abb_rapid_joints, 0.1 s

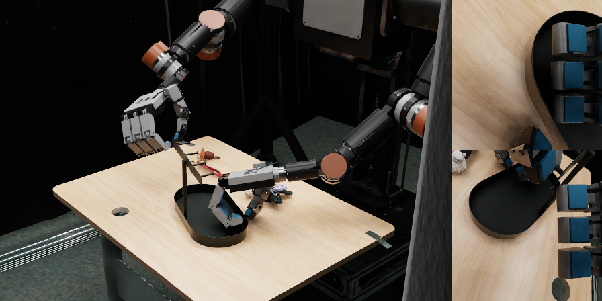R joints 158 -103 -28 1 -109 -24 62, 635 -67 176, -18 42 -89, -97 4 22, 12, tips -99 -71 132, -87 -93 123, -62 -109 119, -36 -122 113. L joints -117 -100 -77 24 -132 -34 -17, 567 139 11, 12 25 -96, 97 -25 6, 12, tips -100 73 131, -86 95 121, -59 107 116, -32 119 107. Camera 1582 1262 917, -59 -69 -42, -76 65 0
T_ROB_R: MoveAbsJ [158.4,-102.7,-27.6,0.7,-109.4,-23.9,61.6], vmax, fine, tool0;
T_ROB_R: g_MoveTo 12.2;
T_ROB_R: Set_thumb [-98.9,-71.0,132.0];
T_ROB_R: Set_index [-87.1,-93.0,122.7];
T_ROB_R: Set_middle [-61.9,-108.7,118.7];
T_ROB_R: Set_ring [-35.7,-122.5,113.2];
T_ROB_L: MoveAbsJ [-116.8,-100.5,-76.7,24.0,-132.0,-33.6,-16.7], vmax, fine, tool0;
T_ROB_L: g_MoveTo 11.9;
T_ROB_L: Set_thumb [-100.4,72.9,130.7];
T_ROB_L: Set_index [-86.5,94.9,121.3];
T_ROB_L: Set_middle [-58.9,106.8,116.4];
T_ROB_L: Set_ring [-32.0,118.9,107.5];

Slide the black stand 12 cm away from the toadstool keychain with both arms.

T_ROB_R: MoveAbsJ [158.8,-101.7,-30.0,2.5,-105.4,-23.8,60.0], vmax, fine, tool0;
T_ROB_R: g_MoveTo 6.6;
T_ROB_R: Set_thumb [-98.9,-74.4,129.1];
T_ROB_R: Set_index [-81.9,-84.7,114.4];
T_ROB_R: Set_middle [-57.1,-100.3,110.0];
T_ROB_R: Set_ring [-31.4,-114.3,104.2];
T_ROB_L: MoveAbsJ [-117.7,-100.9,-77.9,21.6,-132.3,-34.8,-15.0], vmax, fine, tool0;
T_ROB_L: g_MoveTo 5.9;
T_ROB_L: Set_thumb [-99.6,76.1,128.1];
T_ROB_L: Set_index [-82.5,88.4,114.9];
T_ROB_L: Set_middle [-54.0,97.9,106.4];
T_ROB_L: Set_ring [-28.1,110.9,96.7];
